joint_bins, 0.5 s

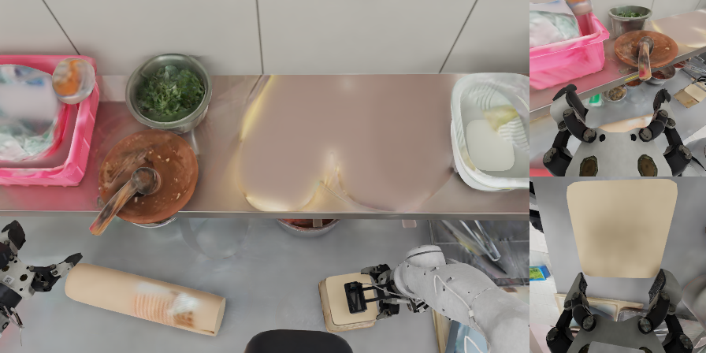R joints -116 67 93 -117 -23 -32 -8, 321 -213 104, -7 33 -94, 98 18 -1, 114. L joints 91 -30 -159 -114 -11 -14 -79, 357 440 496, 89 -38 -25, -40 -92 0, 120. Camera 144 0 1324, 38 5 -92, 3 -100 -5

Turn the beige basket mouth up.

122 108 122 139 106 122 107 240 128 128 128 128 128 128 128 255
